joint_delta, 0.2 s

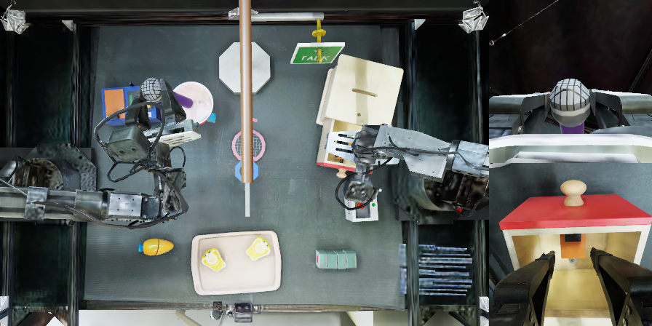R joints -20 -13 47 0 57 -97, 82 -253 76, 0 -4 -100, 20 98 -4, 36. L joints -7 5 26 77 100 -140, 177 162 270, 98 15 -9, 17 -95 28, 37. Camera 19 -3 861, 4 0 -100, 0 -100 0

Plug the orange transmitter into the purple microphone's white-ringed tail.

R496512513502479494506 L500500500500500500464
